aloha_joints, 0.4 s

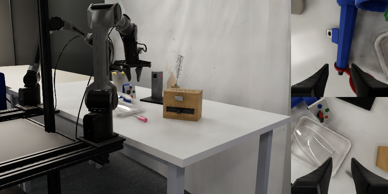R joints 27 95 -73 1 53 0, 318 -76 160, 28 19 -94, 55 -84 -1, 35. L joints -35 108 -71 26 67 -23, 331 203 84, 13 42 -90, -34 -84 -44, 44. Camera -523 -1103 349, 65 73 -20, 75 -66 0
[-0.612, 1.881, -1.247, 0.458, 1.162, -0.406, 0.44, 0.478, 1.654, -1.276, 0.025, 0.923, -0.003, 0.35]

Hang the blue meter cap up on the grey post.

[-0.639, 1.938, -1.241, 0.499, 1.139, -0.404, 0.45, 0.438, 1.627, -1.214, 0.059, 0.936, 0.120, 0.34]
